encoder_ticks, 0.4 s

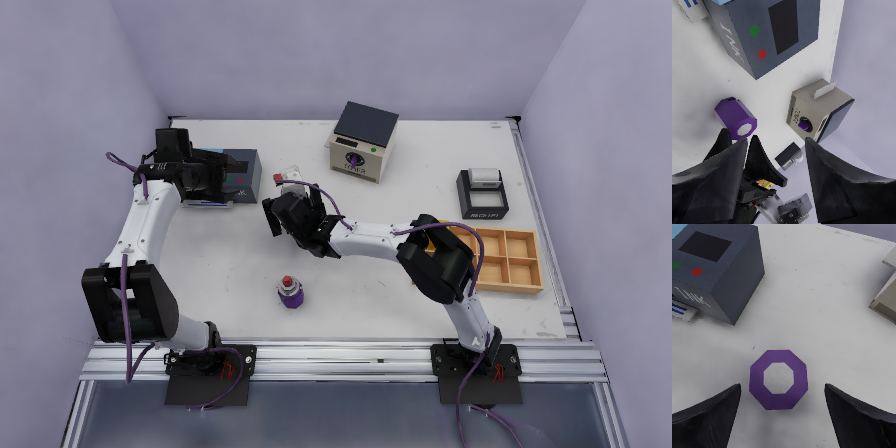R joints 59 122 84 2 33 20, 353 127 83, 81 31 -49, 36 -93 0, 86. L joints 5 84 71 -39 14 -77, 383 257 189, 59 -20 -78, 77 -16 62, 59. Camera -150 10 957, 47 1 -88, 0 -100 -1
2716,3434,3006,2076,2422,2271,86,2109,3002,2854,1601,2207,1175,59

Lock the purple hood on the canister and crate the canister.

2707,3465,3018,2094,2401,2262,86,2109,3002,2854,1601,2207,1175,59
